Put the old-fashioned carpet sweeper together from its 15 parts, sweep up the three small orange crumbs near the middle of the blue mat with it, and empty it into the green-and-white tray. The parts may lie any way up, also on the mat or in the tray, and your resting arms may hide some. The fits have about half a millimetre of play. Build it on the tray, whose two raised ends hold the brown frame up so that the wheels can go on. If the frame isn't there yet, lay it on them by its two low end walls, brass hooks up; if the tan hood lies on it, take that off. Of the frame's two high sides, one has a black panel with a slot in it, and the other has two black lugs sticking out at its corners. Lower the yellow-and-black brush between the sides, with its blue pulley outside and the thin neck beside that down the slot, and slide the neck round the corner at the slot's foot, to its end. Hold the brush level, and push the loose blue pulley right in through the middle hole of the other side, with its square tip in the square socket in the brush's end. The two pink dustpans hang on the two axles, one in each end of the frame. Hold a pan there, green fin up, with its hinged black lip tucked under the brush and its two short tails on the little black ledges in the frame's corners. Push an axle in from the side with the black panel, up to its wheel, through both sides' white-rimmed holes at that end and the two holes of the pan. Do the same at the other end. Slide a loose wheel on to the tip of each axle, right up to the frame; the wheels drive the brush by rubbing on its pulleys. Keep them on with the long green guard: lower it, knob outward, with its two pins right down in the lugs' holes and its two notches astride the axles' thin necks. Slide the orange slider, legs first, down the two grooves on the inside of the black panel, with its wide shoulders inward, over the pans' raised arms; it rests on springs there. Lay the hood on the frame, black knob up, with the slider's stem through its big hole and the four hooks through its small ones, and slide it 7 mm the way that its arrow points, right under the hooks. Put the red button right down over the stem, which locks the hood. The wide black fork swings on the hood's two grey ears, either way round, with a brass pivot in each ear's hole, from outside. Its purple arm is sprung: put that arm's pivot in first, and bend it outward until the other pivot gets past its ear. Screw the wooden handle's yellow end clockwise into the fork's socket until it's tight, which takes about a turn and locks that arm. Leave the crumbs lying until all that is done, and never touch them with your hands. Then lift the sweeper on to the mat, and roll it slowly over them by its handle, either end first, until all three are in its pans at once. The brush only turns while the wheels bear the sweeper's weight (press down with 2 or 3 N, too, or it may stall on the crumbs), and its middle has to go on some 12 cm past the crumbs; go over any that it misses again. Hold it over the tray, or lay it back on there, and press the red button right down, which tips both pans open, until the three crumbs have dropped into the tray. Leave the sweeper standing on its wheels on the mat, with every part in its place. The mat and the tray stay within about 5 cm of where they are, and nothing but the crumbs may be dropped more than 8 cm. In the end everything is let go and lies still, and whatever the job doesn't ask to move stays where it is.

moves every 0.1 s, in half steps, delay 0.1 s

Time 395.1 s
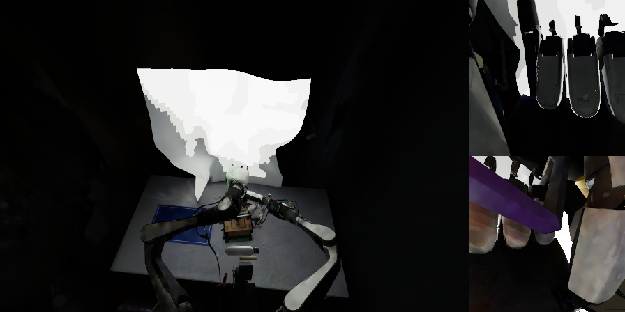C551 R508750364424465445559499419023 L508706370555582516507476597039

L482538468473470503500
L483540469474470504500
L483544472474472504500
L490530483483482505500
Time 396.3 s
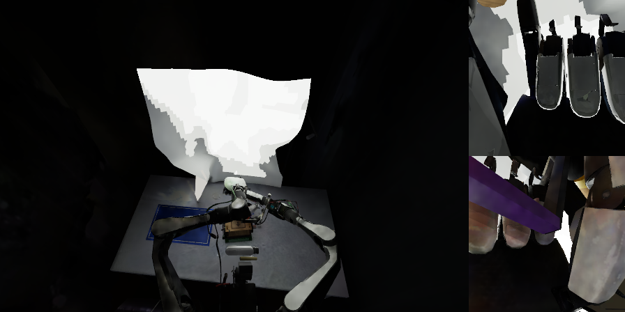C551 R508750364424465445559499419023 L506721363549586511479500598039

L508516500
L508516500
L506512500500502500460
L503506500500502500460
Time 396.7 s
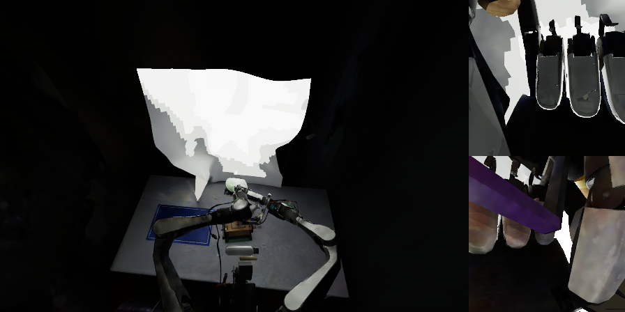C551 R508750364424465445559499419023 L507724363549586511479500598029

L500502500499500501473
L501502499499500501480
L501502499500500500480
L500502500500500500480
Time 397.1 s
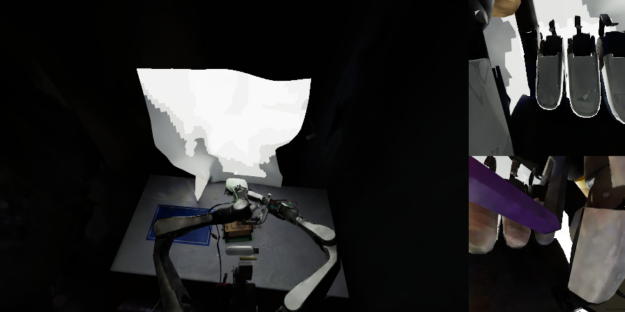C551 R508750364424466445559499419023 L507724363549586511479500598024

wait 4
L500500500500516500490
L499500499500532500490
L501498499500538497490
L501498499499538496490
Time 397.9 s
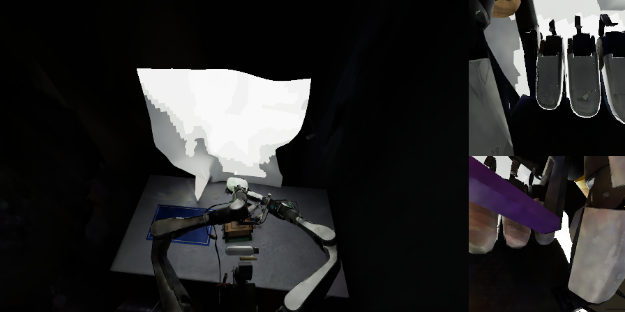C551 R508750364424466445559499419023 L507724364550587503495499600024

L499500499499538496490
L500500497499538496490
L500500497499538496490
L499500499499536496490
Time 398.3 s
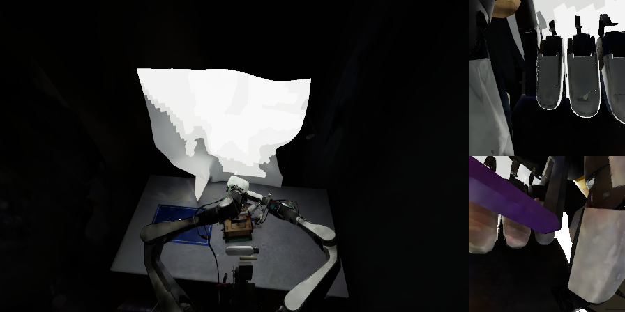C551 R508750364424466445559499419023 L507724364548587492519499598024

L500500500499536496490
L499500501497534494490
L500498500497534494490
L499500501497534497490
